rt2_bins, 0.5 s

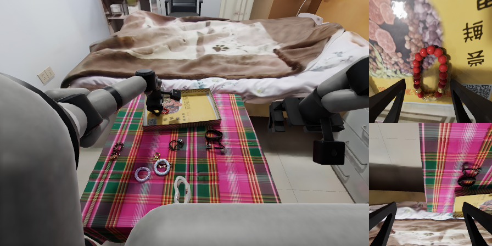R 348 -200 216, 32 -1 -95, 2 100 -1, 89. L 648 190 23, 18 0 -98, -98 -1 -18, 60. Base. Camera 64 62 528, 70 1 -72, 0 -100 -1

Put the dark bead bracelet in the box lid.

0 128 128 128 128 128 128 2 118 128 169 130 130 82 62 128 128 128
